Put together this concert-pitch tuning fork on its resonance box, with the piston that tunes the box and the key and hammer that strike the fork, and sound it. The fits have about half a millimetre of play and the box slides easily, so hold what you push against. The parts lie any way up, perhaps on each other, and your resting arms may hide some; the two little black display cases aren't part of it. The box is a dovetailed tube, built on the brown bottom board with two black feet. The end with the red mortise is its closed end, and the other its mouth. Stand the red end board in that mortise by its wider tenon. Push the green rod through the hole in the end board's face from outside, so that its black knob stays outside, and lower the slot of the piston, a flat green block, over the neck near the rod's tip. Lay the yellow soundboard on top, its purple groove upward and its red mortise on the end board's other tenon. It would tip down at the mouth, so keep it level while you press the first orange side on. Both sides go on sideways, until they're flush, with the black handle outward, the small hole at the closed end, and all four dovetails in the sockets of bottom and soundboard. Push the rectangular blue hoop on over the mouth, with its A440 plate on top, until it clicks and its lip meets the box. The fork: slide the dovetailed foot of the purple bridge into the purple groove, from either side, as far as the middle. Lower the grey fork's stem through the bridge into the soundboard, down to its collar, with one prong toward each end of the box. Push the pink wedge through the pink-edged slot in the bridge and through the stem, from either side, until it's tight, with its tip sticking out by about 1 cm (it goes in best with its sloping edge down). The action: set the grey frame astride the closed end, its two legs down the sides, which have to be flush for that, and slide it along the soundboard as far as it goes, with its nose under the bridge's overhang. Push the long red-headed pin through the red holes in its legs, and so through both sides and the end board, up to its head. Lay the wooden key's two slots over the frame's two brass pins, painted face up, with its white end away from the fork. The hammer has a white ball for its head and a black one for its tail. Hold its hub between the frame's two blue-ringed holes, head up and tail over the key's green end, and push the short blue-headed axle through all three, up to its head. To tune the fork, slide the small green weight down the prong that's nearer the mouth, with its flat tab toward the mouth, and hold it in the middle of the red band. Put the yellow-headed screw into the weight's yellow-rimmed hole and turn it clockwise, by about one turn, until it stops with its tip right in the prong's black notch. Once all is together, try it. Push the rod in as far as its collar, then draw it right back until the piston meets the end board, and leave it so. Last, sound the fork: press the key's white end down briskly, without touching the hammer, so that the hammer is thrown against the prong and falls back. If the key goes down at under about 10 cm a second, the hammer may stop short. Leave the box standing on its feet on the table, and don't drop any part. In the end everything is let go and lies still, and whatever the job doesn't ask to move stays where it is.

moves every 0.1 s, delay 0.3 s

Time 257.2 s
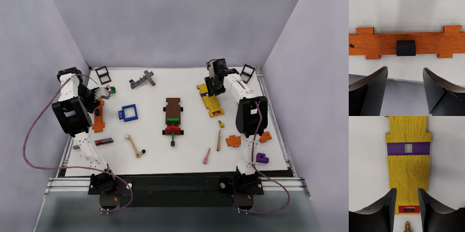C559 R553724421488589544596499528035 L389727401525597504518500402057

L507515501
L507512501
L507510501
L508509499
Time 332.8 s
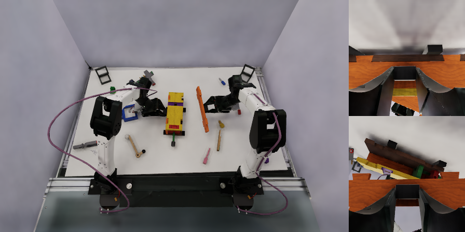C559 R537717390447584515513525404034 L485733394545589496508500600034

R483521506486514496490
R481522502488511496490
R484519501490510495490
R486515503493508496490
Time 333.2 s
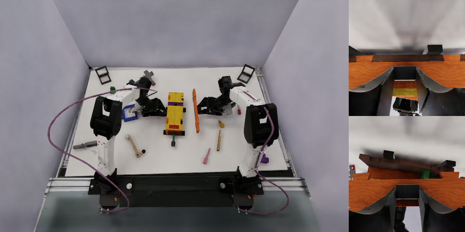C559 R532723391449586508503512401034 L485733394545589496508500600034

R488513503494507496490
R491511503496506496490
R493509503497505496490
R493508502499504496490
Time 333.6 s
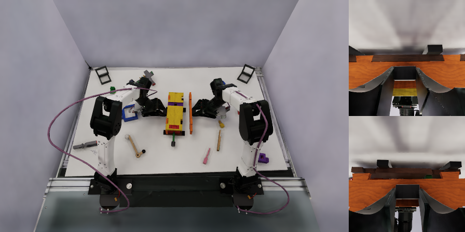C559 R526728391451587503497502400034 L485733394545589496508500600034

R493507502499503497490
R493508502500502497490
R494509501499502497490
R495508501499502497490
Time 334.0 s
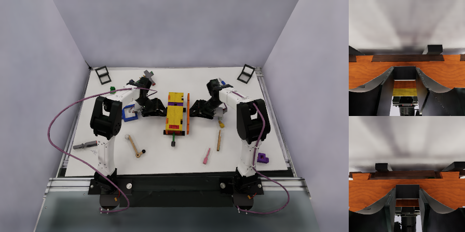C559 R523730391451587502494499400034 L485733394545589496508500600034

R498506501499502497490
R500504501500501497490
R501504501500501497490
R501504501500501497490
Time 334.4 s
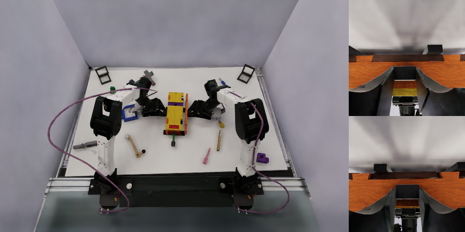C559 R520731391451587502493499400034 L485733394545589496508500600034

R501504500500501496490
R501503500500501497490
R501502500
hold
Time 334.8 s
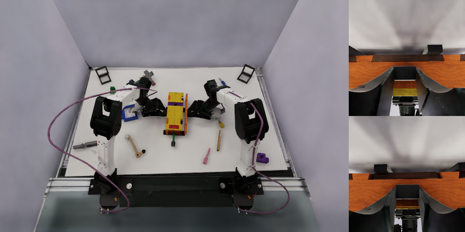C559 R520732392452587503493499400034 L485733394545589496508500600034

hold
hold
hold
hold
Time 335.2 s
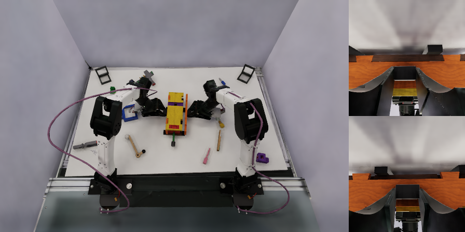C559 R521732392454589503492500400034 L485733394545589496508500600034

R497500500
R495500500
R493500500
R492501499
R491501499
R491501500
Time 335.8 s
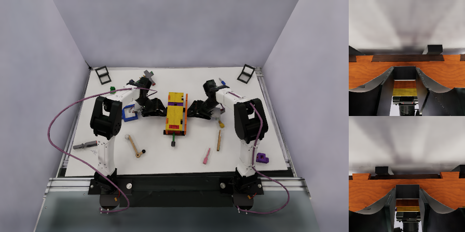C559 R520732392454589503492500400034 L485733394545589496508500600034

R491500501
R491500502
R494500502
R495500501
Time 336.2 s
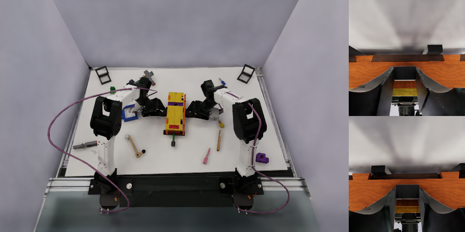C559 R518733391454589502492499400034 L485733394545589496508500600034

R496500501
R496499500
R497500500
R497499500
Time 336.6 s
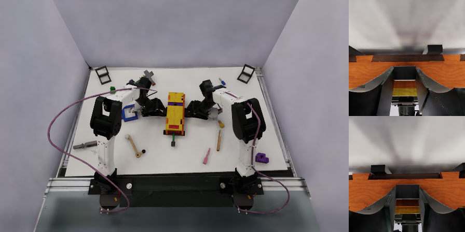C559 R517733392455589503492499400034 L484733394545589496508500600034

R497499500
R497500500
hold
hold
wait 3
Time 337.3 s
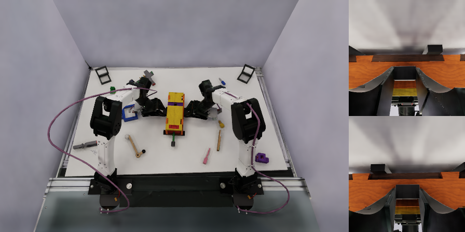C559 R516733392454589503492500400034 L484733395545589496508500600034

R499499500 L501500500
R497499500 L502500500
R496499500 L503500499500500501490
R494499500 L504500499
R492499500 L504500499
R492499500 L505500499
R492499500 L506500499500501502490
R492499500 L507500499
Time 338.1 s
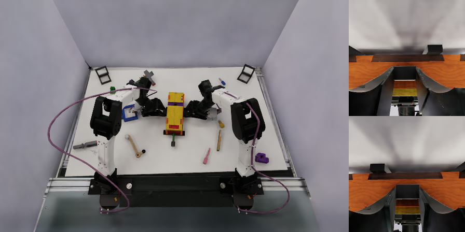C559 R515733392454589503492500400034 L484733395545589496508500600034

R492499500 L507500499
R494499500 L507500500
R495499500 L508500500
R495499500 L508500499
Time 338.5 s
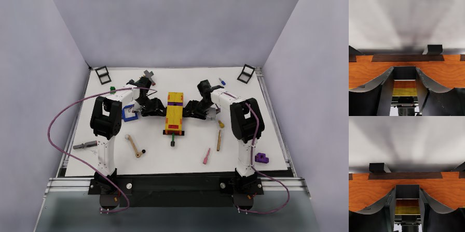C559 R514733392454589503492500400034 L484733395543590496508500600034

R496499500 L508500499
R496499499 L508501499
R497499499 L509500499
R497499499 L508500499
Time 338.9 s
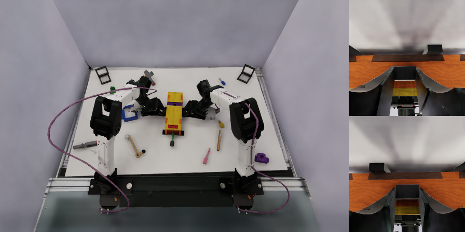C559 R514733392454589503492500400034 L483733395542591497508500600034

R497499499 L508500500
R497499499 L508500500
R497499500 L508501500
R497499500 L507501499
R497499500 L508500499
R497499500 L507501499
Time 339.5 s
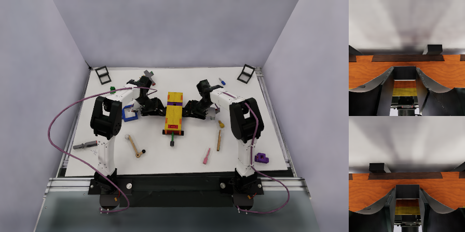C559 R514733392454589503492500400034 L483733395541591497508500600034

R497499500 L507501499
R497499500 L508500499
R497499500 L508501499
R497499500 L504500500
R497499500 L501500500500500500490
R497499500 L500500500
R497499500
R497499500
R497499500
R497499500
R497499500
R497499500
R497499500
R497499500
R497499500
R497499500
R497499500
R497499500
R497499500
R497499500500500501516 L500500500500500500516
R497499500500500501516 L500500500500500500516
R497499500500500501516 L500500500500500500515
L494505498
L494505497
L495505497
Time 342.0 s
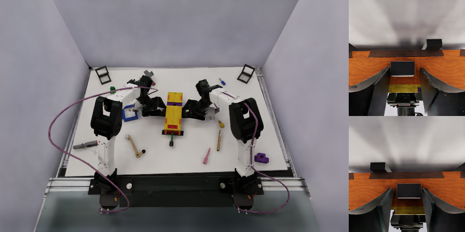C559 R513733393455589504492500400048 L485732395543590497508499600048

L495505497
R502500499 L492497497
R505501499 L490490498
R509490499 L488482498
R512479498 L486474498
R515468498 L483465500
R519457499 L481460500502502502500
R520450500 L475467505505507504500
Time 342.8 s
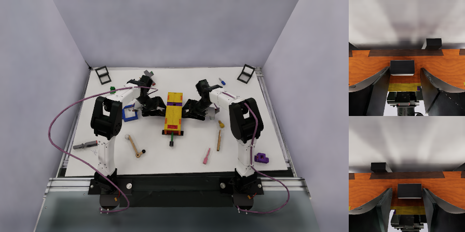C559 R513732393455589504491500400049 L485731395542590496508500600049

R521446498503498500500 L469477508508512507500
R520458498514479498500 L461489511509517511500
R522475496524459495500 L455500511509520514500
R525493495532443492500 L450509511508522517500
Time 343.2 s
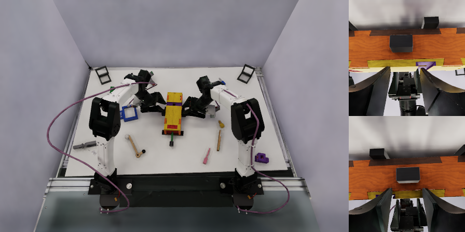C559 R512724393452588502492498400049 L485720396545589497512497599049

R528504495537434490500 L447519509507523519500
R529513495538430489500 L445524506505524521500
R530514494539428488500 L443523505505524521500
R529512494541426488500 L442522506505525521500
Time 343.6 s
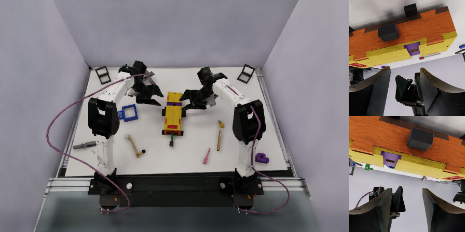C559 R510712394447585505525521406049 L480713401543590503529484594049

R528509495543424489500 L440522505505525521500
R528509496544422489500 L439525504504526521500
R526510496545421488500 L438528503503526521500
R526511497546420488500 L437530503502526521500
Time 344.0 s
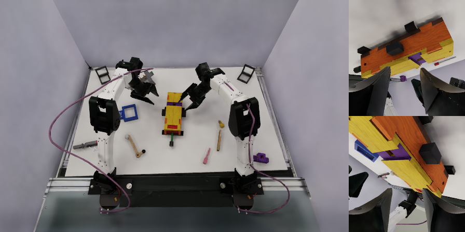C559 R511713394448585505572547449049 L472714405535594504550478584049

R527511499547420488500 L436531503501527521500
R528510502548419488500 L434531503500527521500
R528507505549419489500 L433531503500527521500
R529504507548422489500 L435530501499526520500
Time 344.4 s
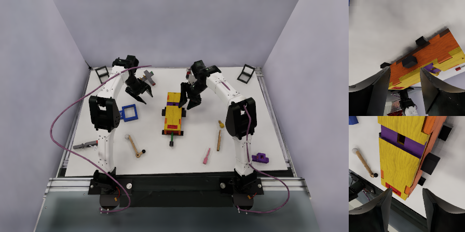C559 R510713392447585503583551523049 L462718408526596504570478568049

R529502507545429490500 L438527499498524519500
R529498507541438491500 L443524499497521517500
R527494510532456492500 L453519498497515515500
R525493512523473493500 L456517496496512514500
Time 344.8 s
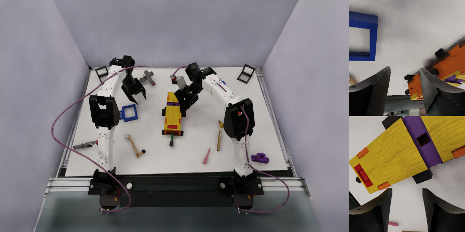C559 R511717390448586498540526588049 L451724411517598504587483547049

R524495512516486493500 L458516495496510514500
R524498509511492492500 L458516496495509513500
R525498507509496492500 L458517497495508513500
R525497506507498492500 L458516497495507513500
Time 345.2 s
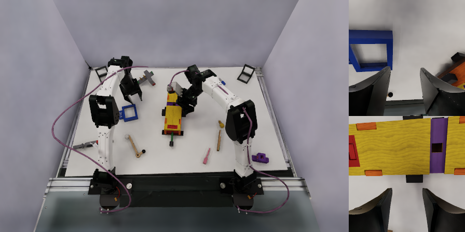C559 R511716391448586499508507599049 L446726412513599504592486536049

R523497506506499493500 L459516495495507513500
R517497505504500495500 L460515495495507513500
R514500503502500496500 L462513495495505512500
R510503501499501497500 L465513495495503511500
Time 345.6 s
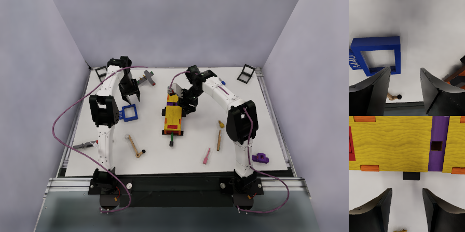C559 R513715391451587501502500600049 L443728412510599503595489528049

R506504499 L467512494495502510500
R502503497 L468511494495501510500
R499502497 L469511494495501510500
R498502499 L470511494495500510500
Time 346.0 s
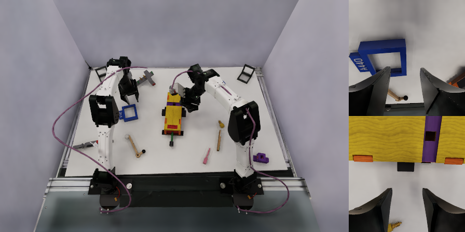C559 R516715393454589504502496600049 L441728413509600503597491524049

R498502499 L472510495495500509500
R498501500 L479507496497500508500
R497501500 L488503497498500506500
R497501500 L496499499500501504500
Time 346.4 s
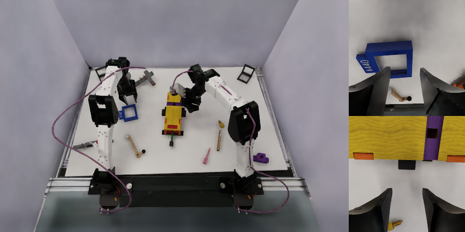C559 R517715392455589504502497600049 L436730412505600501597495524049

R498501500 L501498499
R498501500 L503498500
R498501500 L504498500
R498501500 L505498500
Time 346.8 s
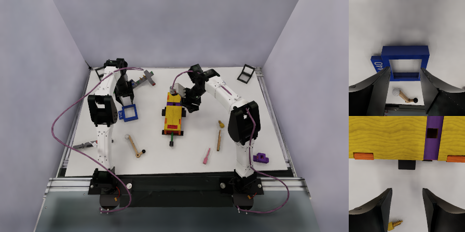C559 R517715392455589504502497600049 L432731412499600499597501524049

R498501500 L504498500
R498501500 L503499500
R498501500 L503498500
L503499500
L502499499
R499499501 L502498499
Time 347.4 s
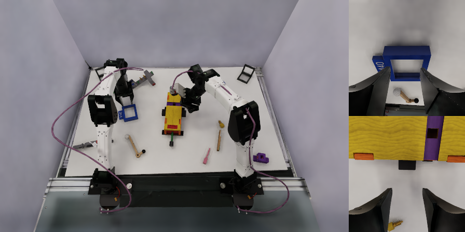C559 R517715392454589503502497600049 L432731412499600500597501523049

R499499501
L501498499
hold
hold
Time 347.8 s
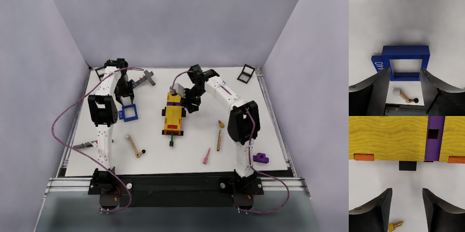C559 R516715392454589503502498600049 L432732412499600499597501523049

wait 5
L500502500501499499540
L500505500501499499540
L500507501501499499534
L501508505502499499507
L501509507503500499500
L502510506
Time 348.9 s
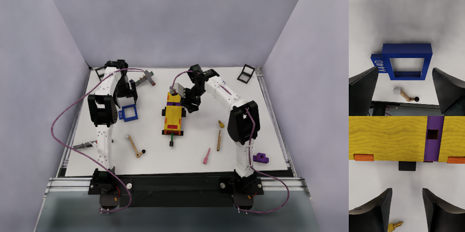C559 R516715392454589503502498600049 L432733410499600497597502523088

L501510506
L501509506503499499500
L501509507503499499500
L501509506503499499500
